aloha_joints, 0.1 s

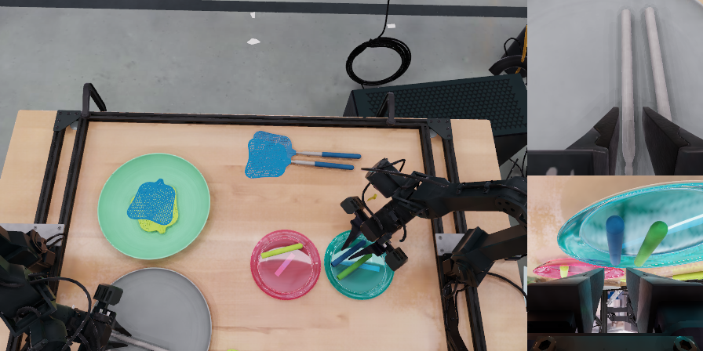R joints -41 85 20 -11 -49 -69, 33 -220 36, -46 63 -62, -81 -58 1, 21. L joints -52 70 16 0 -23 -28, -158 252 37, -18 -64 -75, -96 28 -1, 16. Camera -189 -28 1021, 37 0 -93, 2 -100 1
[-0.901, 1.226, 0.273, 0.005, -0.400, -0.484, 0.20, -0.708, 1.491, 0.353, -0.184, -0.857, -1.197, 0.26]

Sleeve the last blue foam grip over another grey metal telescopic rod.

[-0.900, 1.336, 0.232, 0.151, -0.397, -0.486, 0.21, -0.727, 1.597, 0.327, -0.081, -0.867, -1.241, 0.26]
